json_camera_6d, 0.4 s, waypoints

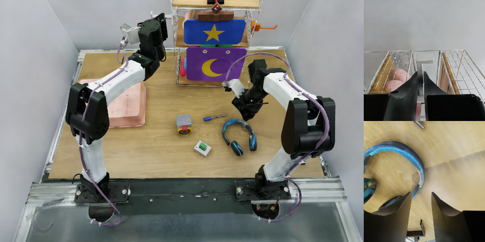R 270 -24 900, -20 38 90, 59 -69 42, 31. L -80 -389 808, -15 -86 48, -3 -48 -88, 7. Camera 861, -2 -49 -87
{"right": {"position": [0.270, -0.024, 0.900], "rotation": [-0.780, -0.619, 0.092, 0.595, -0.687, 0.417], "gripper": 0.031}, "left": {"position": [-0.080, -0.389, 0.808], "rotation": [-0.987, 0.152, -0.045, -0.034, -0.480, -0.876], "gripper": 0.007}}

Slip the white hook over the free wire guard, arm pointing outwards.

{"right": {"position": [0.271, -0.024, 0.900], "rotation": [-0.781, -0.618, 0.085, 0.589, -0.685, 0.430], "gripper": 0.030}, "left": {"position": [-0.077, -0.378, 0.833], "rotation": [-0.990, 0.135, -0.046, -0.026, -0.489, -0.872], "gripper": 0.000}}
